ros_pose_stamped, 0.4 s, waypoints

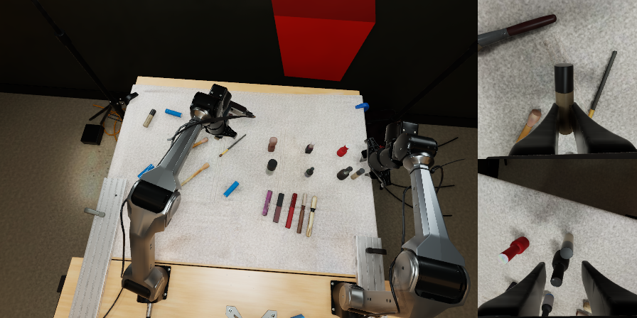R 380 -340 112, 12 -1 -99, -94 -32 -11, 39. L 485 140 58, 15 -5 -99, -39 -92 -1, 12. Camera 80 47 904, 35 2 -94, 8 -100 1
right_pose: {position: {x: 0.3803, y: -0.3402, z: 0.1118}, orientation: {x: -0.812, y: 0.581, z: -0.051, w: 0.029}}
right_gripper: {position: 0.0389}
left_pose: {position: {x: 0.4852, y: 0.1399, z: 0.0577}, orientation: {x: 0.976, y: -0.201, z: 0.081, w: 0.010}}
left_gripper: {position: 0.0120}

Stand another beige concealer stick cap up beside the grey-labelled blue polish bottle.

right_pose: {position: {x: 0.3523, y: -0.2342, z: 0.1420}, orientation: {x: -0.814, y: 0.575, z: -0.025, w: 0.075}}
right_gripper: {position: 0.0390}
left_pose: {position: {x: 0.4229, y: 0.0680, z: 0.0755}, orientation: {x: 0.895, y: -0.284, z: 0.338, w: 0.064}}
left_gripper: {position: 0.0000}
